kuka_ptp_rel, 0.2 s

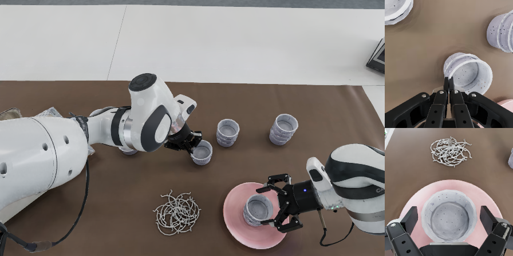R joints 13 -13 -3 -157 70 128 -129, 361 -187 86, -1 76 -65, 100 -3 -6, 88. L joints -24 26 -13 -105 -16 140 -22, 560 9 59, 0 -33 -94, 4 -94 33, 4. Camera 151 16 792, 56 -2 -83, 0 -100 2

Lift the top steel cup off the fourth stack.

R: PTP_REL {A1 -0.01, A2 0.10, A3 0.04, A4 0.12, A5 -0.08, A6 -0.11, A7 0.09}
L: PTP_REL {A1 0.11, A2 0.00, A3 -0.09, A4 0.14, A5 0.05, A6 -0.24, A7 0.21}
L: GRIP(0.0)
